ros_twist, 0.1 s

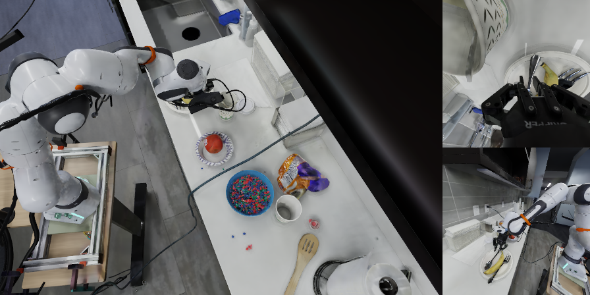R 508 408 47, 8 39 -92, -95 -25 -18, 29. Camera 553 -354 1067, 2 44 -90, 100 -7 -1

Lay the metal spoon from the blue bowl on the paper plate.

twist: {linear: {x: -0.063, y: -0.017, z: 0.200}, angular: {x: 0.05, y: -0.02, z: -0.02}}
gripper: {position: 0.068}
